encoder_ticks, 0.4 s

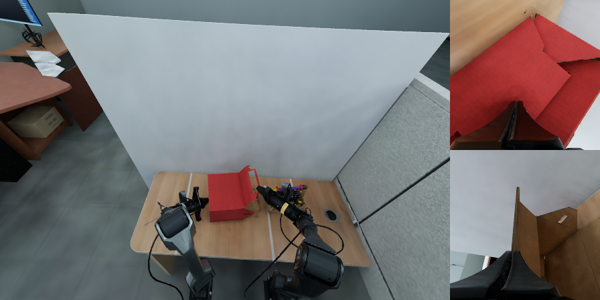R joints -18 85 -33 -78 -60 115, 347 -67 194, 72 66 -22, 7 -38 -92, 2. L joints 37 105 -39 -80 66 23, 333 176 79, 64 -64 -43, 65 15 74, 0. Camera -120 79 924, 69 3 -72, 8 -100 3
1838,3010,1670,1158,1370,3362,2,2473,3243,1603,1139,2795,2307,0

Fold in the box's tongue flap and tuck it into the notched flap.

1838,3010,1670,1158,1370,3363,0,2431,3280,1607,1111,2796,2336,0
